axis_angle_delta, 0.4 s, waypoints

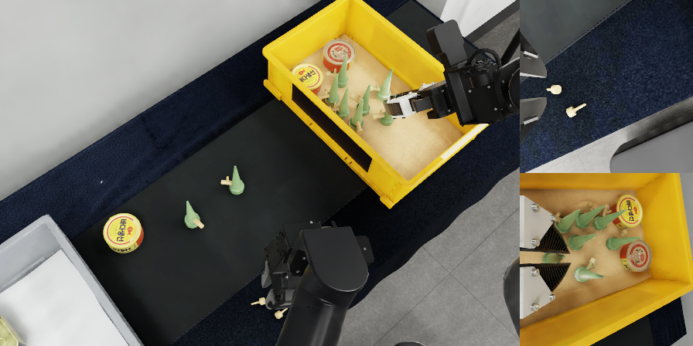R 531 -430 70, 56 -8 -83, -21 -98 -4, 14. L 389 34 51, 13 22 -97, -87 49 -1, 25. Camera 172 233 1117, 35 -29 -89, -64 -77 0

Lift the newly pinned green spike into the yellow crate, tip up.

right position: -0.1 0.0 0.2; rotation: 0.13 -0.97 -0.19 0.3; gripper: 3.2
left position: 0.0 0.6 -2.9; rotation: 0.08 0.34 0.94 0.6; gripper: 2.5
